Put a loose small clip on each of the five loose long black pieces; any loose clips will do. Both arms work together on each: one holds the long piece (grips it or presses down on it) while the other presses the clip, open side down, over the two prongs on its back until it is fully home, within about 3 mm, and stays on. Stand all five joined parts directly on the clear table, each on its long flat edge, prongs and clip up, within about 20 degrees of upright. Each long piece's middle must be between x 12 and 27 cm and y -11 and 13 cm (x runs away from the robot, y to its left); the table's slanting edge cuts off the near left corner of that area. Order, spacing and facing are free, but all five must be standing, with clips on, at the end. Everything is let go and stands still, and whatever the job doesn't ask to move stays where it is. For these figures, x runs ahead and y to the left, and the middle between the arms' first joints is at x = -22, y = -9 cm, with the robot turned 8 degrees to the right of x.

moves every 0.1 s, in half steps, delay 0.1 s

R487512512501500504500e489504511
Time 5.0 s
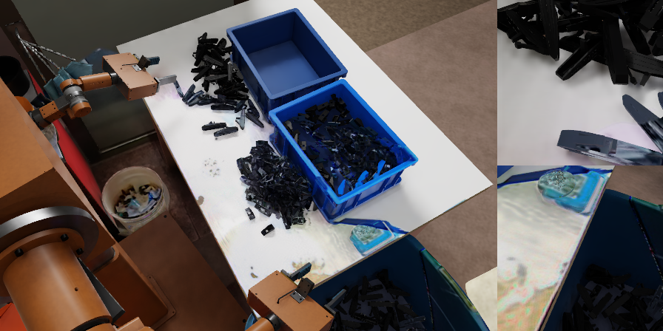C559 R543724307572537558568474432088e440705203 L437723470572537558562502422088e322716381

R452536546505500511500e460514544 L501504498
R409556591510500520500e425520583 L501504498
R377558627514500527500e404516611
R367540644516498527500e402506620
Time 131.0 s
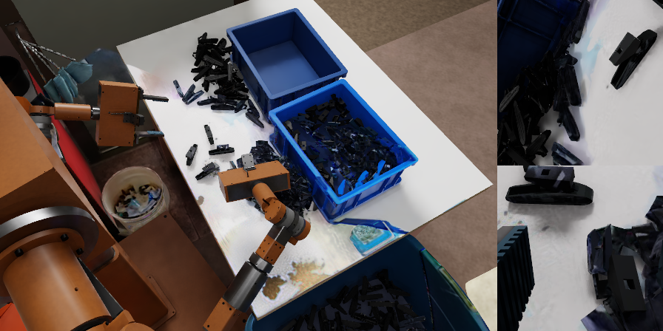C559 R501728377479557579597502524046e480717262 L443712414586543527481577439088e307711399

R551498397509506489500e487504400
R518500458e495500458
R504500491
hold
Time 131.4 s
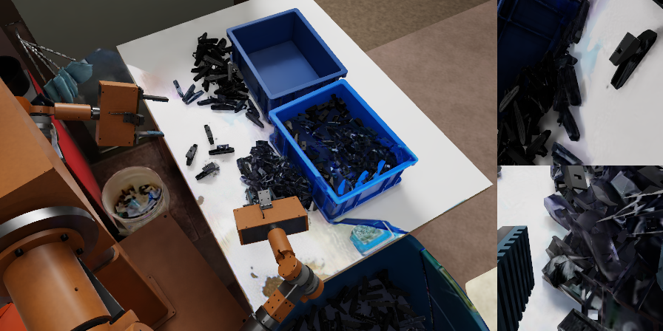C559 R507729364483554582598497522046e478718244 L443712414586543527481577439088e307711399

hold
hold
R523516477499500502500e511498487
R577542425495498504500e535488455
R622550386492498502500e554480433
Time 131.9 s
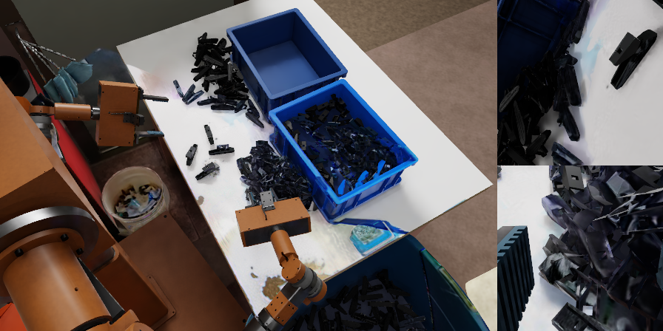C559 R514731358481554582597499523046e480718241 L443712414586543527481577439088e307711399

R608532400e545480444
R550512453e518490474
R510502491
hold
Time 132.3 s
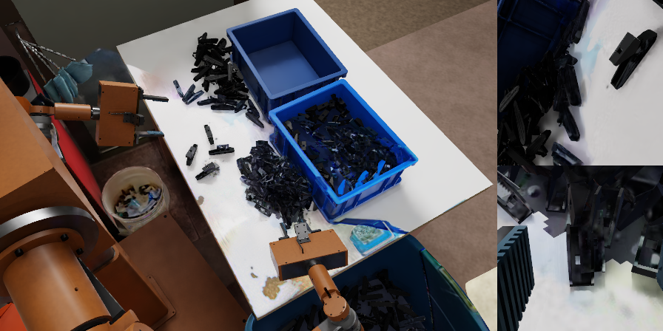C559 R528736345482556581598500522046e487715233 L443712414586543527481577439088e307711399

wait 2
L507504504496496499500e508504498
L524516512485482498500e539518490
L546528518472468497500e576532482
L566526521467460492500e603538476
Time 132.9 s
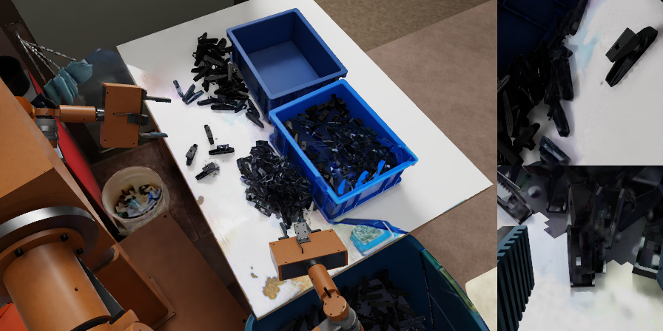C559 R528736345482556581598500522046e487715233 L448717416583546533490569428088e315714396

L572516520466460490500e612534476
L564506514473466491500e600524479
L543498507483478492500e567514488
L518498504493490496500e526504495
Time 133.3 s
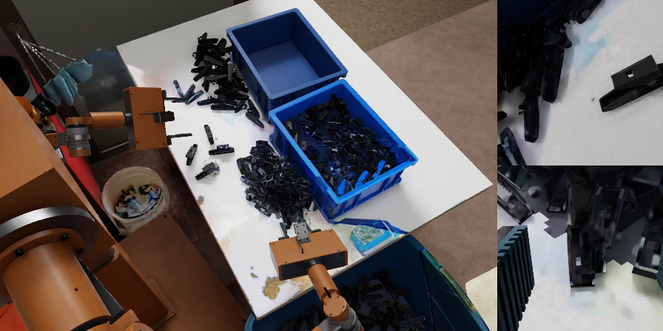C559 R528736345482556581598500522046e487715233 L460719419576548543513553416088e332719392

hold
hold
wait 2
L504502501e502500501
L511508503498496499500e513502501
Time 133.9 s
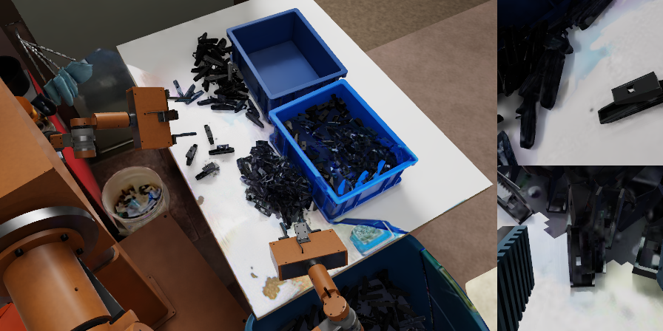C559 R528736345482556581598500522046e487715233 L461719419576548543514552416088e336720392

L522514504493490496500e524504498
L533518508490484494500e537504498
L543522513487480491500e549504497
L550524516485478490500e555504497
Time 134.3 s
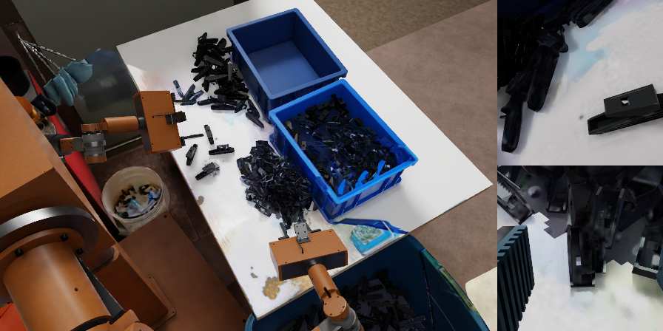C559 R528736345482556581598500522046e487715233 L467724421573549548526545415088e342720392

L554526516482476488500e564502497
L561524519482472486500e569500496
L563524520484472486500e573498495
L563522518483472484500e574494497
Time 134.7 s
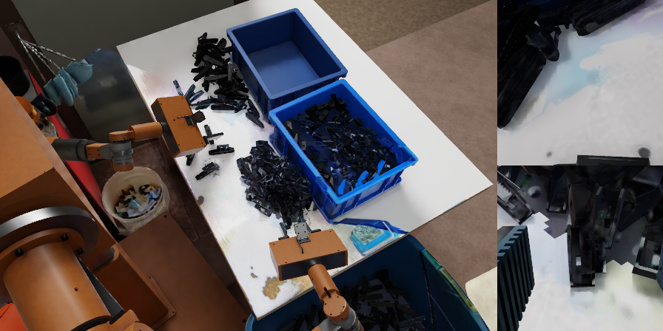C559 R528736345482556581598500522046e487715233 L479729425567549556547530417088e355720391

L561520519483472484500e572492497
L560516517483474484500e569490496
L556512516485476483500e565488497
L549508514487478483500e557486497
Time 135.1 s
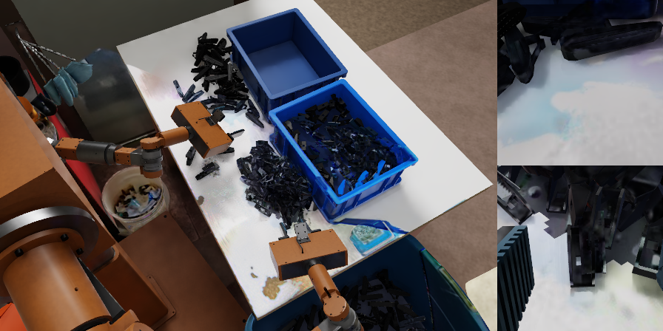C559 R528736345482556581598500522046e487715233 L491734428562548562565513425088e369718390

L542506509488482485500e551488497
L535504507491486488500e543488497
L526502505494488491500e532490497
L516500504496494495500e520494499
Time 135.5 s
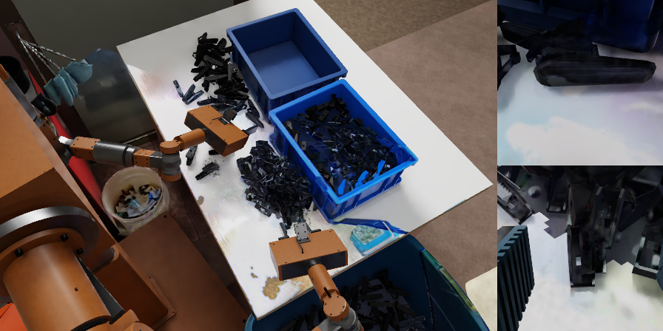C559 R528736345482556581598500522046e487715233 L498735430559547566573502432088e377717390

L506498500e508498500
L502500499
hold
hold
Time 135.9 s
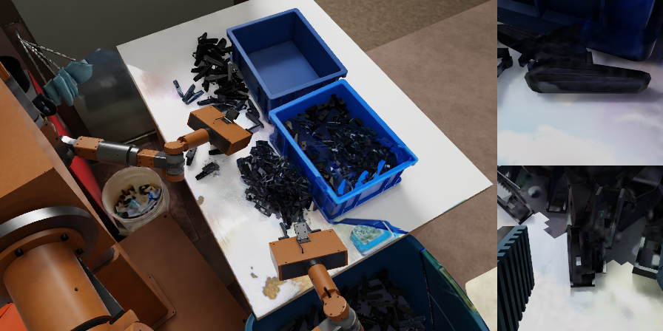C559 R528736345482556581598500522046e487715233 L499735430558547566575501434088e380716390

hold
L508506506497500505500
L516512514494500508500
L519512518491500506500
L516510514493500506500
R496508507502500501478 L514510513495500505500
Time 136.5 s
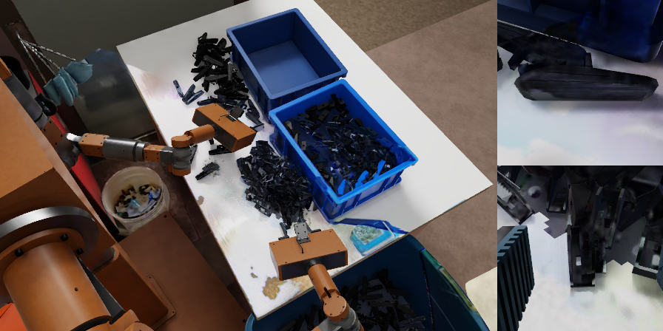C559 R528736345482556581598500522046e486715234 L502737433556553564575501433088e383714391

R493516514502498501478 L514512513495500505500
R490520517501496502486 L512512513495500505500
R493514512 L509506510
R493514512 L509508510
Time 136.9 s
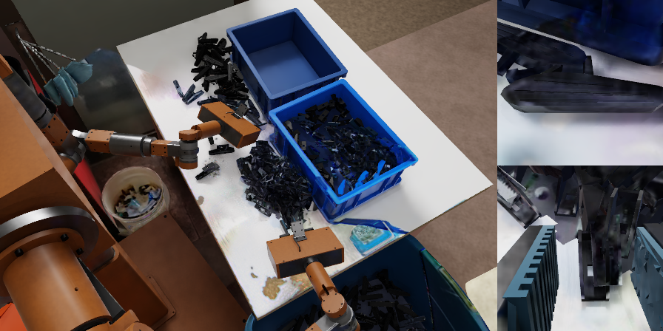C559 R525739348479555581597500525026e486716236 L504740436554557562575502434088e387713392

R494518516 L509514510498500501500
R495512512 L504510507
R498508507 L504508505
R498510507 L504510505
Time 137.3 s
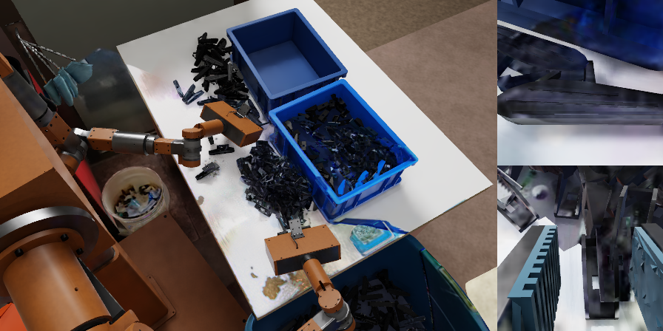C559 R525741350479555581597500525025e485716237 L506742437554558562575501433088e388712393

R498510507 L504510507
R498508507 L504508505
R499506504 L503504503
hold
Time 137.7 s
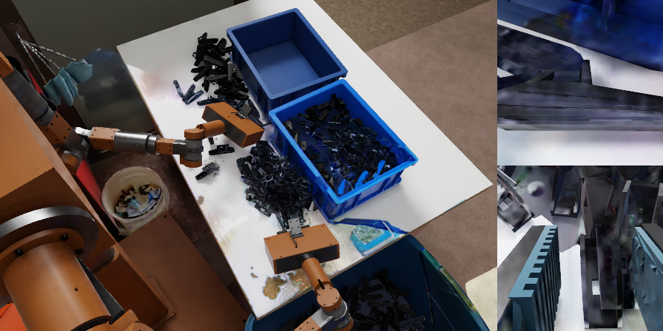C559 R524743351479555581597500525025e484716238 L507744437554558561575501433088e388712394

R500500500500498500484 L500498500500500500472
R500500500500498500484 L500498500500500500472
R501500502500500500491 L500500500500500500481
L500500500500500500486
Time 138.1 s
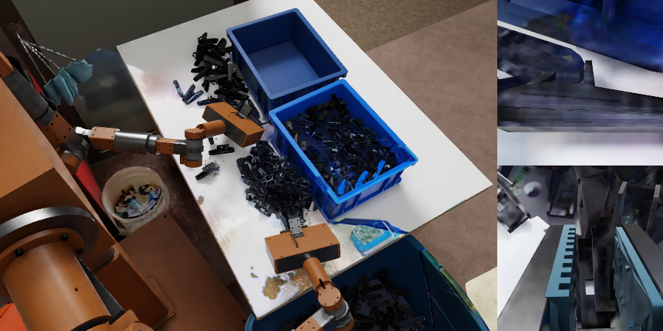C559 R525743352479555581597500525013e485716238 L507743438554558561575501433075e389712394

L500500500500500500486
L500500500500500500486
R503490495500500500504 L499490496
R504478493 L496480493
R504480493 L496480493
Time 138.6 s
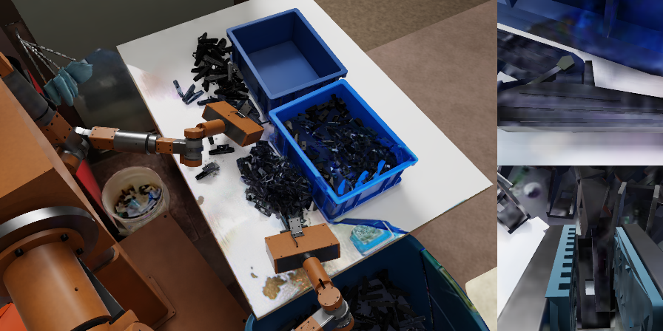C559 R524742351479555581597500525013e485716238 L506741438554557562575501434075e389712394

R504478493 L496480495
R502474493 L497476497
R503472495 L496472495
R503478495 L498478494
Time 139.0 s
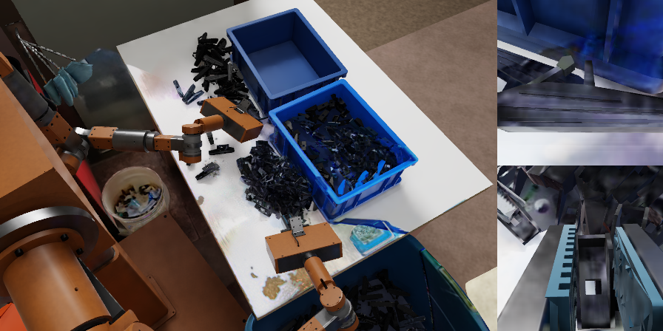C559 R525737350479555581597500525013e486716237 L506736437554557562575501434075e389712393

R501490498 L499490498
hold
hold
hold
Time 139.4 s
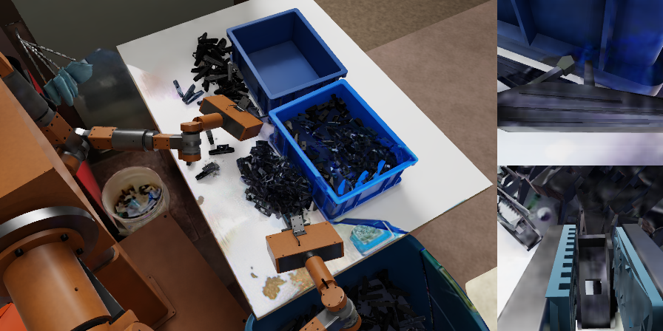C559 R525736350479555581597500525013e488716237 L506734437554557562575501434075e388712393

hold
R498498499494502500500 L494504491501506502490
R495496495486504502500 L485508481499512502490
R495494495484506502500 L480510481499514502490
R495496497485506500500 L479508483498512501490
R496496499489504499500 L484506486500508500490
